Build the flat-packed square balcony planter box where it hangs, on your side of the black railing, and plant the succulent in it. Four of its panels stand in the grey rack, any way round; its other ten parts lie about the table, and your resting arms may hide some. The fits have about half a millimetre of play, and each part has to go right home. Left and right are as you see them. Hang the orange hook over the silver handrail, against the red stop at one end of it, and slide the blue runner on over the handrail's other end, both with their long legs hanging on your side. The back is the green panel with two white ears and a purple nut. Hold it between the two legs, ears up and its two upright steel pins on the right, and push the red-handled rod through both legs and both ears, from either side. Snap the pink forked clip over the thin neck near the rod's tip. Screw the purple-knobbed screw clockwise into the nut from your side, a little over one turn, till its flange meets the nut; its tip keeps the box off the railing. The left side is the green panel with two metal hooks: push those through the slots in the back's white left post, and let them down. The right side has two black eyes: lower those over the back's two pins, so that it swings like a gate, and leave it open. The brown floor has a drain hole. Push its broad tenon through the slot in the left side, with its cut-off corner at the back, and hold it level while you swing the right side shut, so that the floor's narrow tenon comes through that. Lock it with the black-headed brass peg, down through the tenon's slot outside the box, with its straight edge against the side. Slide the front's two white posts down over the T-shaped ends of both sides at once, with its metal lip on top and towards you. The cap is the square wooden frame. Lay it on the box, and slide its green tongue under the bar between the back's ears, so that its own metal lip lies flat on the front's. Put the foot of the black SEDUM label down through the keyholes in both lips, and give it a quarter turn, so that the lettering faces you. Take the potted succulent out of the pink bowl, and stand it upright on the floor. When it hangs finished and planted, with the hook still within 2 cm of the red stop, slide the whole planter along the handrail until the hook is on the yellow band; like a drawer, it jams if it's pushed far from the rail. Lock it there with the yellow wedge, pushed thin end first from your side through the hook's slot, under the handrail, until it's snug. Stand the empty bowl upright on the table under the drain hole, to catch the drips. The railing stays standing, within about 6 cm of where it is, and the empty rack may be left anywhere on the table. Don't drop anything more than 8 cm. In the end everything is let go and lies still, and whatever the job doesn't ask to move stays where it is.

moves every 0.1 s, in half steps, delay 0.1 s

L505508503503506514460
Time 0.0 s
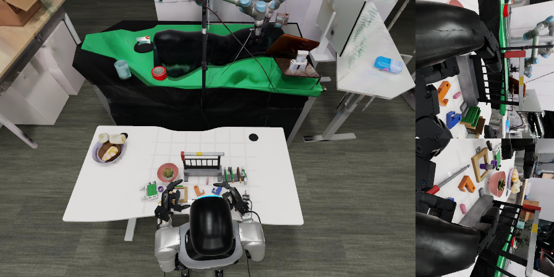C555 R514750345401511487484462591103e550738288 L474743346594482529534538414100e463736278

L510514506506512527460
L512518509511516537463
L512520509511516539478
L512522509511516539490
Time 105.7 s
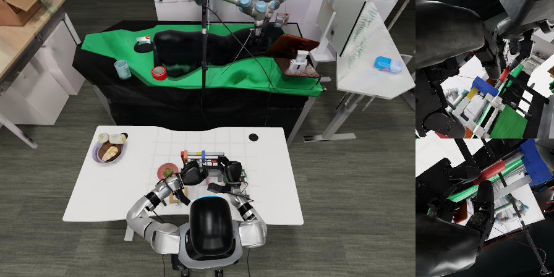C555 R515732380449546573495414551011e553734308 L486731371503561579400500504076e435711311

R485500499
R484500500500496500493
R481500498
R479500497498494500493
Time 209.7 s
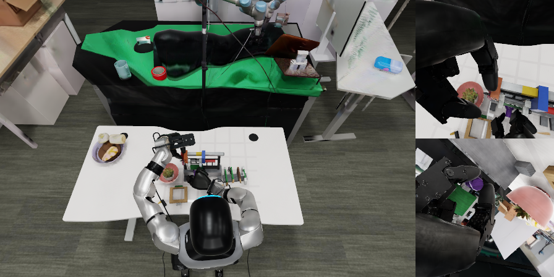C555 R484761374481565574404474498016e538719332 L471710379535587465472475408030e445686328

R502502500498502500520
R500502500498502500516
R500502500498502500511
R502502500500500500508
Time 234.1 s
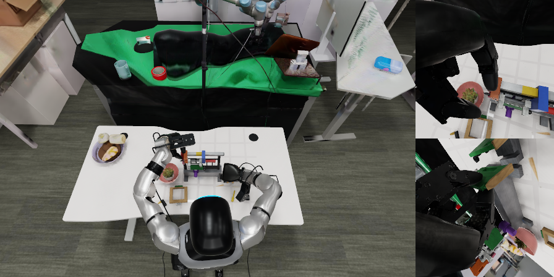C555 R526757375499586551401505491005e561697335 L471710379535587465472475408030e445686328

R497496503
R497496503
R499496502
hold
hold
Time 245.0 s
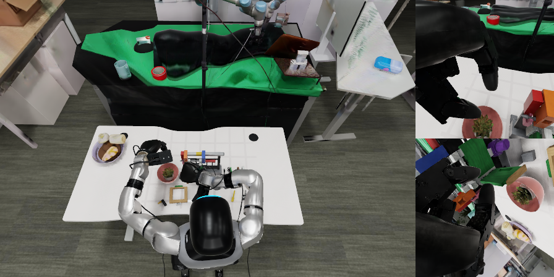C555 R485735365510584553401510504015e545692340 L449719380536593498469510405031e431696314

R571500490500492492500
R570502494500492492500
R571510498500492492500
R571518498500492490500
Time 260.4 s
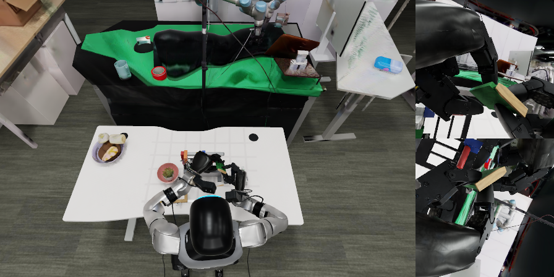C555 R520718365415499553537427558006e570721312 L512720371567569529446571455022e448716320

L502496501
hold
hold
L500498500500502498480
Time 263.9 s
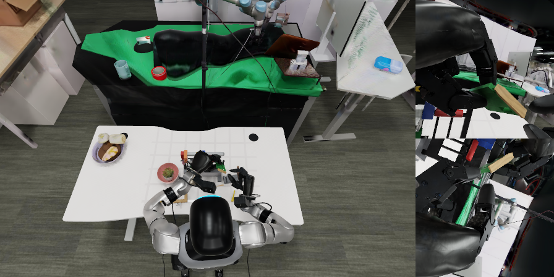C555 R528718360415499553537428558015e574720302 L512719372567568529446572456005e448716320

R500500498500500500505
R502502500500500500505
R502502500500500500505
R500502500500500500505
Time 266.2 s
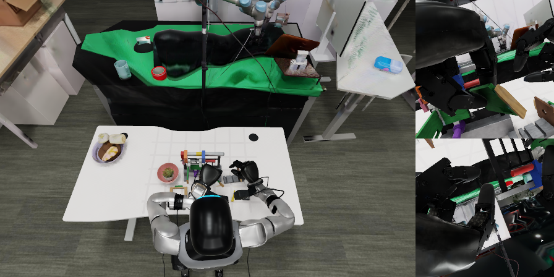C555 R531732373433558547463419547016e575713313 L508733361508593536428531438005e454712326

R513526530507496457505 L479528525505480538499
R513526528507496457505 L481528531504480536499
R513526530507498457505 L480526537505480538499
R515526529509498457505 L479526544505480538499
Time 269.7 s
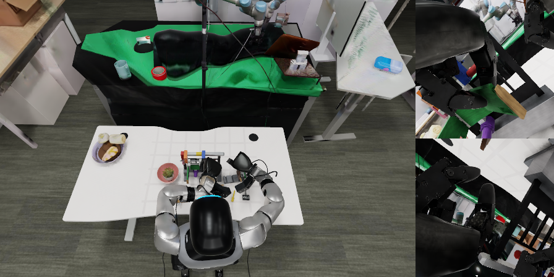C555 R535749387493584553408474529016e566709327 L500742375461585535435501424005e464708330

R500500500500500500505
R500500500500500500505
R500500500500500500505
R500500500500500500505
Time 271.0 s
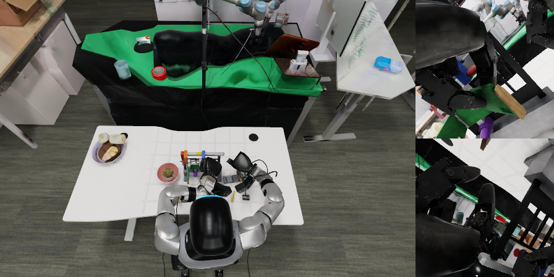C555 R535749387493584553408474529016e566709327 L500742375461585535437503422005e465709330

R500500500500500500505 L501510496
R500500500500500500505 L501512496
R500500500500500500505 L501512496
R500500500500500500505 L501512496
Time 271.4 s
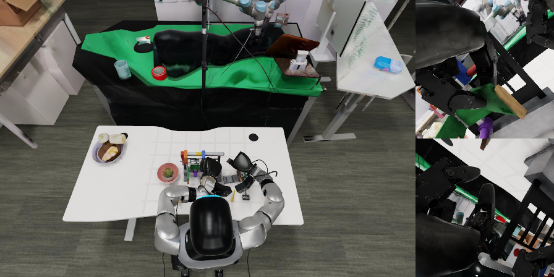C555 R535749387493584553408474529016e566709327 L500742375461585535437503422005e465709330

R500500500500500500505 L501514496
R500500500500500500505 L501514496
R500500500500500500505 L501512496
R500500500500500500505 L501512496
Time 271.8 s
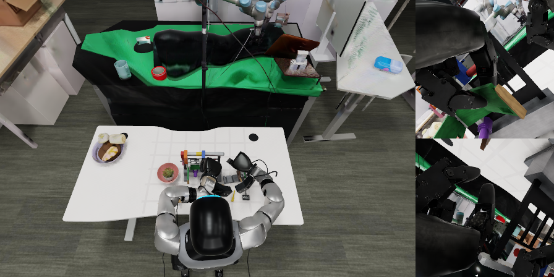C555 R535749387493584553408474529016e566709327 L501742375461585536438504422005e466710330

R500500500500500500505 L499512496
R500500500500500500505 L499512494
R500500500500500500505 L499512494
R500500500500500500505 L499510496
R500500500500500500505 L499512494495502503499
R500500500500500500505 L499512494495502503499
R500500500500500500505 L499510496
R500500500500500500505 L499512494495502503499
R500500500500500500505 L499512494495502503499
R500500500500500500505 L499510496495502503499
R500500500500500500505 L499508496
R500500500500500500505 L497506497497500505499
R500500500500500500505 L495504497
R500500500500500500505 L496500499497498507499
R500500500500500500505 L498502499497500505499
R500500500500500500505 L498504499
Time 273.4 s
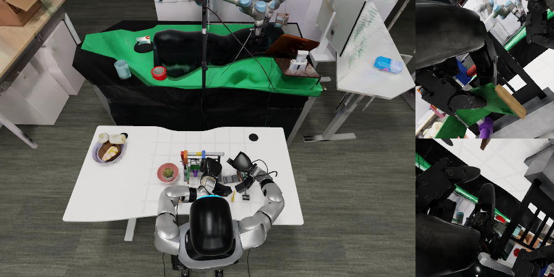C555 R535749387493584553408474529016e566709327 L500742375460585535438503422005e466709330

R500500500500500500505
R500500500500500500505
R500500500500500500505
L498504499
L498504499
L498504499
L498504499
L498504499
L498504499
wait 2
L498504499
L498508499
L498508499
L498508499
L500506498
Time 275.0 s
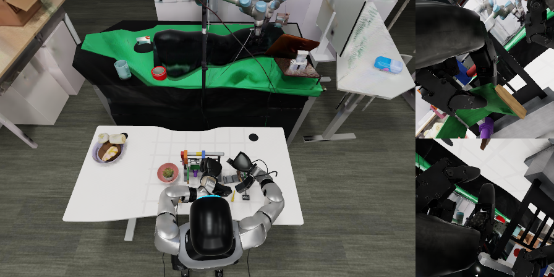C555 R535749387493584553408474529016e566709327 L500742375460584536438503422005e466709330

L500506498
L500508498
L498508499
L498506499
L500506498
L500506498
L498506499
L498506499
L500508498
L498506499
L498510499
L500512498
L498510499
L498510499
L497510497
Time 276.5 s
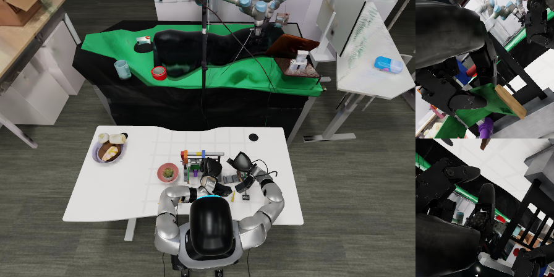C555 R535749387493584553408474529016e566709327 L501742375460584536438504422005e466710330

L497510497
L497510497
L497510497
L497510497
L497510497
L497510497
L497510497
L497510497
L497510497
L497510497
L497512497
L498514499
L498514499
L495514497
L497512497
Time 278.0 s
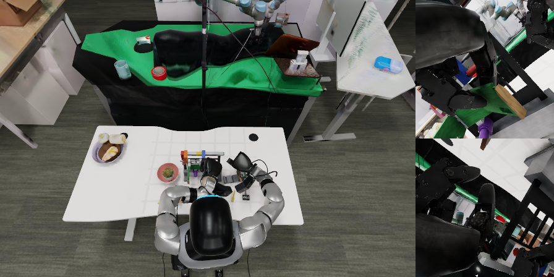C555 R535749387493584553408474529016e566709327 L501742376460584537438505422005e466710330

L497512497
L497512497495498503499
L497512497495498503499
L495512497495500503499
L497512495495500503499
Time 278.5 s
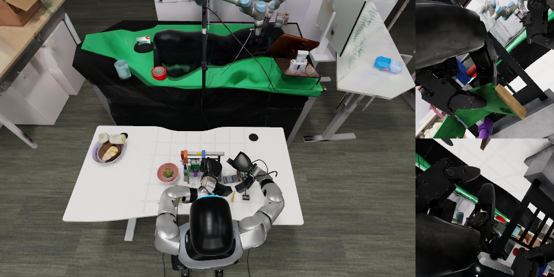C555 R535749387493584553408474529016e566709327 L501742376460584537439506421005e467710330

L497512495495500503499
L495512495495500503499
L495514495495500503499
L497514495495500503499
L497512495495500503499
L495510495494500501499
L495506497494500501499
L497502497494500501499
L495498497494500501499
L496498499
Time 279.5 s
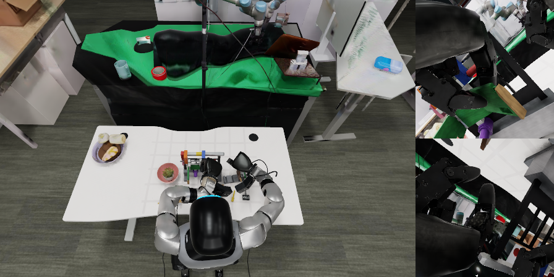C555 R535749387493584553408474529016e566709327 L501742375460584537438505422005e466710330

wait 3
L498504500
L498506500
L500506500
L500506498
L498506499
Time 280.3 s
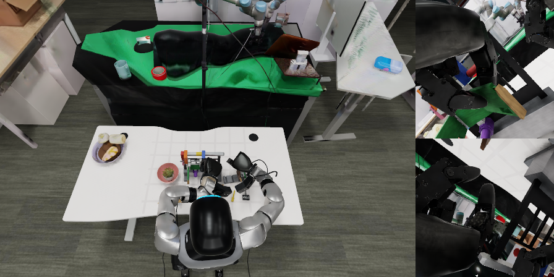C555 R535749387493584553408474529016e566709327 L500742375460584536437503422005e466709330

L500506498
L500506498
L498506499
L498506499
L500506498
L498506499
L498506499
L498506499
L498506499
L498506499
L498508499
L498510499
L498510499
L498510499
L498510499
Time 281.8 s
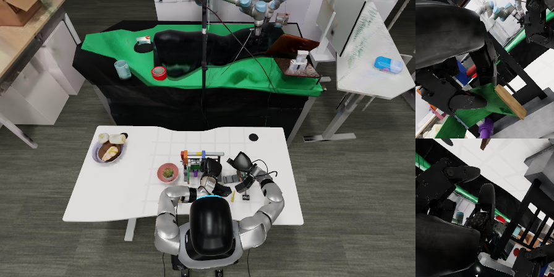C555 R535749387493584553408474529016e566709327 L500742375460584537437504422005e466710330

L498510499
L498508499
L498508499
L497510497
L497510497
L497510497
L497510497
L497510497
L499510496
L497510497
L498512499
L498514499
L498514499
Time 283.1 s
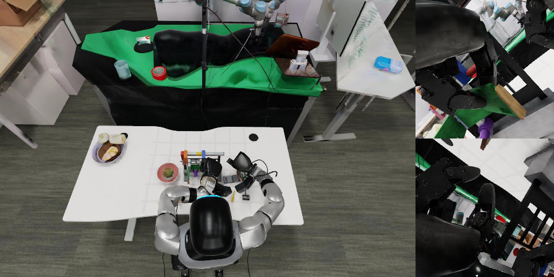C555 R535749387493584553408474529016e566709327 L501742376460584537437505422005e466710330

L495512497
L495512497
L497512497
L495512497
L495512497
L495512497
L495512497
L495512497
L495512497
L495512497494500501499
L495512497494500501499
L495512497494498501499
L497508495
L497504495494500501499
L497502495
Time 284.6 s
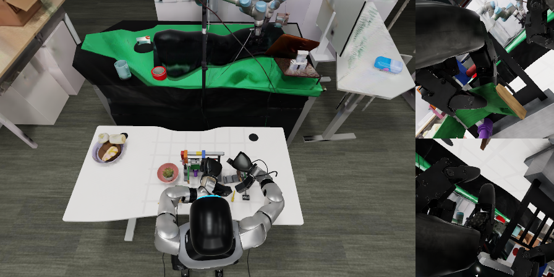C555 R535749387493584553408474529016e566709327 L501743376461584537438505422005e466710330

L497498497496502501499
L497500497
L498500499
hold
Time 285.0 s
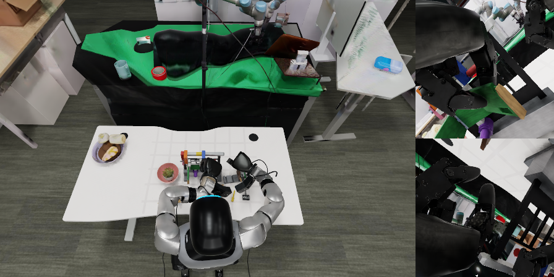C555 R535749387493584553408474529016e566709327 L500742375460584537436504423005e465710330

hold
hold
hold
hold
L498504499
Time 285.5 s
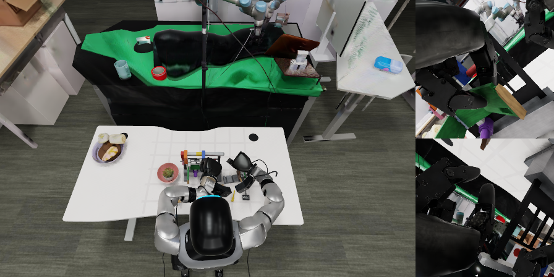C555 R535749387493584553408474529016e566709327 L500742375460584537436504423005e465709330

L498506500
L498506500
L500506498
L500506498
L500506498
L500506498
L500504498
L500506498
L500506498
L500506498
L500506498
L500506498
L500506498
L500504498
L500508498
L500510498
L500510498
L500510498
L500508498
L500508498
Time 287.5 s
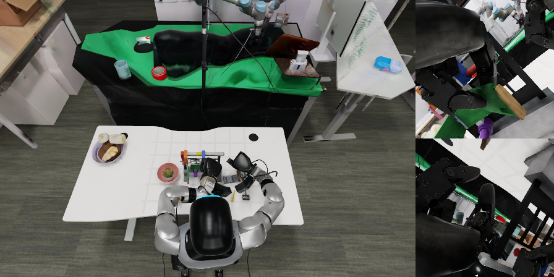C555 R535749387493584553408474529016e566709327 L501743375461584537436504423005e465710330

L500508498
L500508498
L500508498
L498508499
L500508498
L500508498
L498508499
L498508499
L500508498
L500512498
L498514499
L498514499
L497512497
L497512497
L497512497
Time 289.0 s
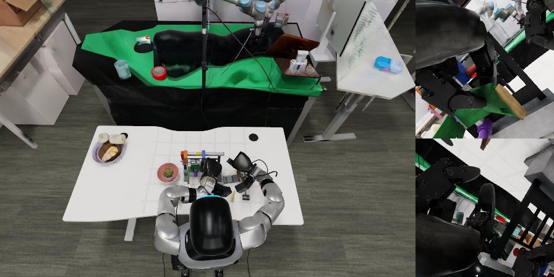C555 R535749387493584553408474529016e566709327 L501743376461584538437505423005e466710330

L497512497
L497512497
L497512497
L497512497
L497512497
L497512497
L497512497
L497512497
L497512497
L497508497
L497504497498498500499
L497502497
L497498497
L497500497
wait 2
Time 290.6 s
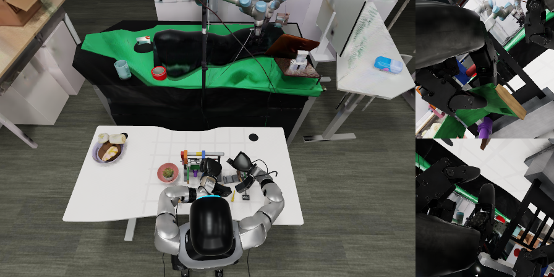C555 R535749387493584553408474529016e566709327 L500743375461585536437504423005e465710330

hold
hold
L498502500
L498504500
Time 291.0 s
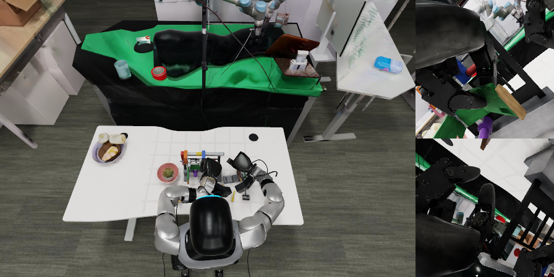C555 R535749387493584553408474529016e566709327 L500743375461584536437504423005e465710330

L498504500
hold
hold
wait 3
L500504500
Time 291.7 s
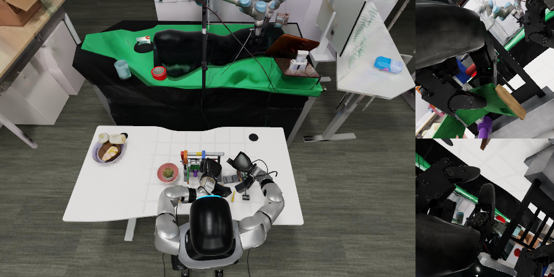C555 R535749387493584553408474529016e566709327 L500743375461584537437504423005e465710330

L500506500
L500506500
L500504498
L500504498
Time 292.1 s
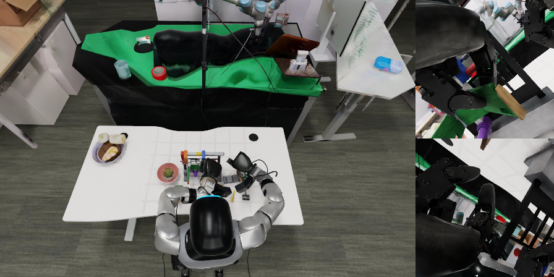C555 R535749387493584553408474529016e566709327 L500743375461584537437505422005e466710330

L500504498
L500504498
L500504498
L500504498
L500504498
L500504498
L500504498
L500504498
L500504498
L500504498
L500508498
L500510498
L500510498
L500508498
L500506498
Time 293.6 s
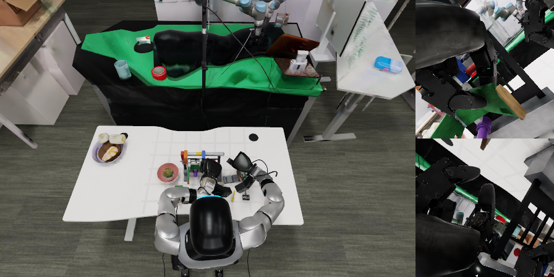C555 R535749387493584553408474529017e566709327 L500743375461584537437506422005e466711329

L500506498
L500508498
L500506498
L500506498
L500506498
L500506498
L500506498
L500506498
L500506498
L500506498
L500504498
L500500500498500500499
L500498500
L500494500500502500499
L500494498500506498499
L500494498500510498499
L504490499501514496499
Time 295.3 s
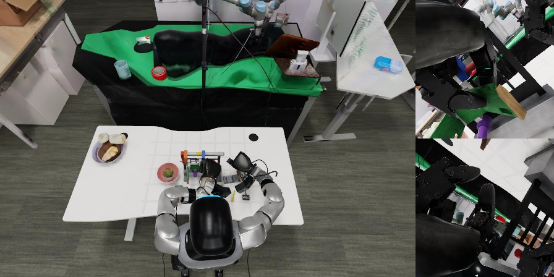C555 R535749387493584553408474529017e566709327 L499744375461585537436504423005e464710329

L504492499499514496499
L505492497499514494499
L505492497499514494499
L505492497501514494499
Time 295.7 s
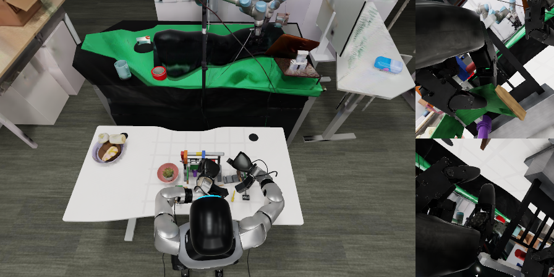C555 R535749387493584553408474529017e566709327 L498744375465585538431504427005e461710329

L507492496499514494499
L507492496499510496499
L510492498501508496499
L510492498
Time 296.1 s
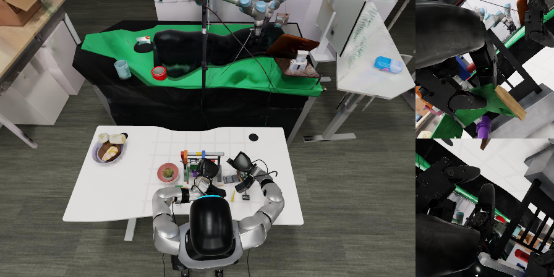C555 R535749387493584553408474529017e566709327 L498743374467586539428504431005e458710329

L510492500
L510492500
L508494500
L508494500
